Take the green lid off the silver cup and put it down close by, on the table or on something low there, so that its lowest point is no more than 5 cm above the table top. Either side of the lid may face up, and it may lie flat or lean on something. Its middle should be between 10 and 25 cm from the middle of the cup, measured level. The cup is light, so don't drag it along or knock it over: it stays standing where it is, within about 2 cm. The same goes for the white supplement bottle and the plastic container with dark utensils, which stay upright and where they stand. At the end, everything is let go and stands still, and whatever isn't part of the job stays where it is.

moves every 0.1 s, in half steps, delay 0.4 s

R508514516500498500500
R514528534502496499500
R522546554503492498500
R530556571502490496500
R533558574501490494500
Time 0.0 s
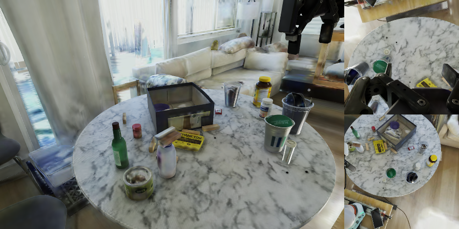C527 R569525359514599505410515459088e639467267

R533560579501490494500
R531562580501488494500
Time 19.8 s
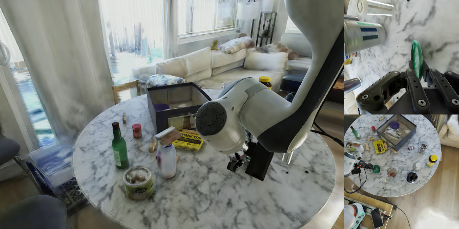C527 R558613386546571553454570446024e590467334

R503498501500500500532
R504498500500500500523
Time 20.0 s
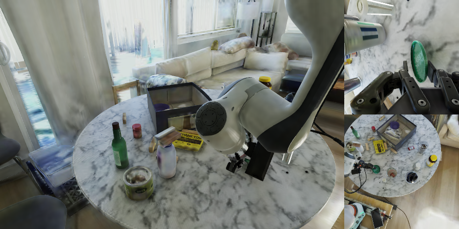C527 R558613386546571553454570446042e590467334

R504500500500500500513
R504500500
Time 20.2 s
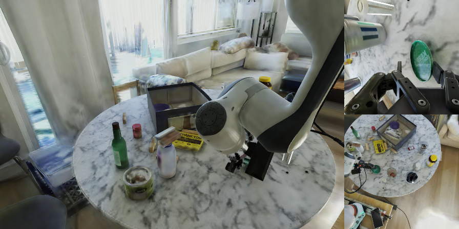C527 R558613386546571554454570446056e590467334

hold
hold
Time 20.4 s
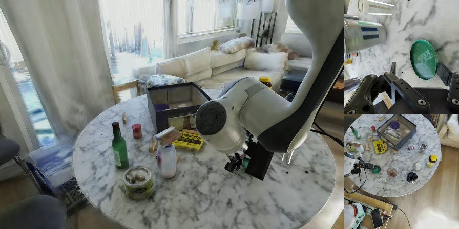C527 R558613387546571554454571446079e590466334

hold
hold
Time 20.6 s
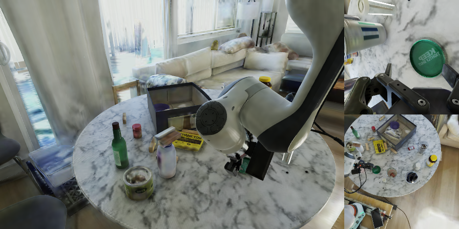C527 R558613387546571554454571446088e590466334

hold
hold
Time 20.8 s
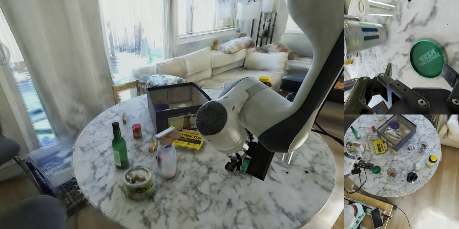C527 R558613387546571554454571446088e591466333

hold
R493490493
R486478485
R477448474
R471422462
R471388457
R476362458
R488390470
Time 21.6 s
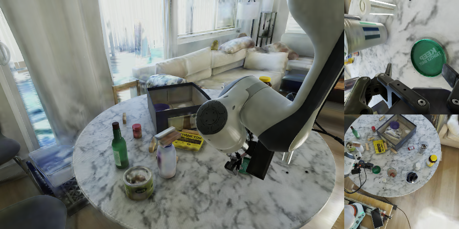C527 R557611386546571554454571446088e591466332

R499428479
R509468485
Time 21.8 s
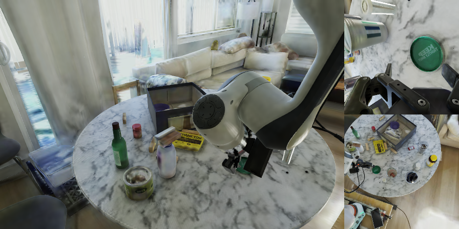C527 R555607384545571554453570446088e592464328

R511494488497502495500
R507504489494502494500
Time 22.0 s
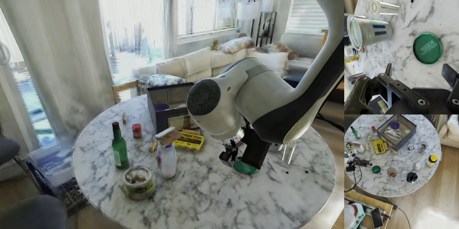C527 R552598382545571554453570447088e596460321

R501504490495502496500
R496502493
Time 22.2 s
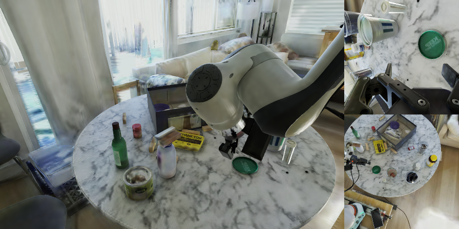C527 R551592381544570556453571447088e599458315

R493502497
R494502502
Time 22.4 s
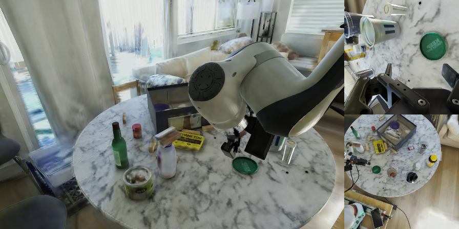C527 R552591381545570555453571447088e599458313

R495500503
R495502503
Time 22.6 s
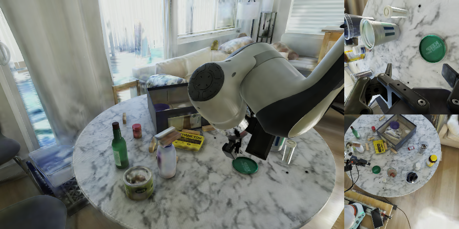C527 R553591380546570554454571447088e599458313

R495502503
R497502502
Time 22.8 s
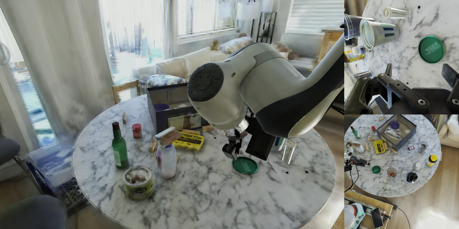C527 R553591379546570554454571446088e599458313

R497502502
hold
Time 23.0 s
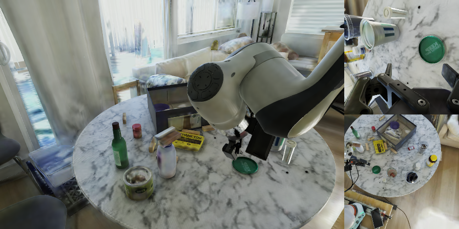C527 R553591380546570554454571446088e599458313

hold
hold
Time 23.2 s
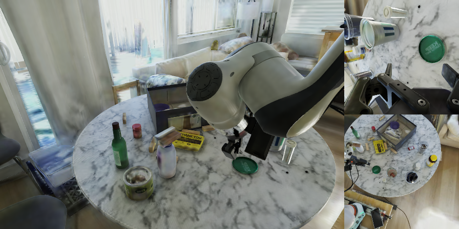C527 R553591380546570554454571446088e599458313

hold
hold
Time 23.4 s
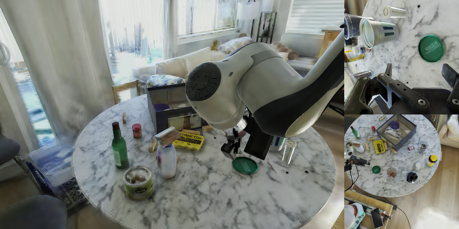C527 R552591380546571554454571446088e599458314

hold
hold
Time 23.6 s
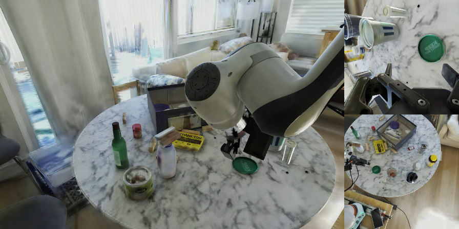C527 R552591380546571554454571446088e599458314

hold
hold
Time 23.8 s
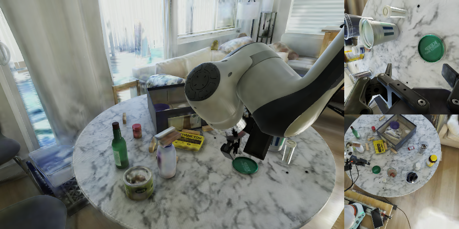C527 R552591380546571554454571446088e599458314

hold
hold
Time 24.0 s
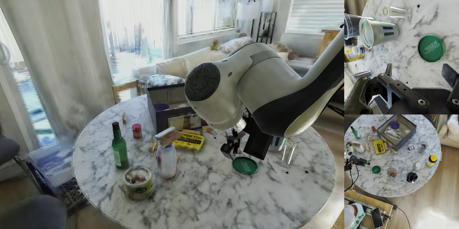C527 R552591380546571554454571446088e599458314

hold
hold
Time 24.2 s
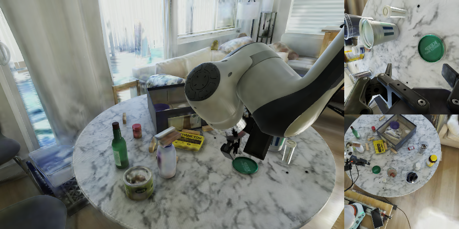C527 R552591380546571554454571446088e599458314

hold
hold
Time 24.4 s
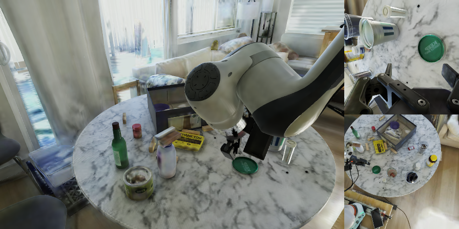C527 R552591380546571554454571446088e599458314

done
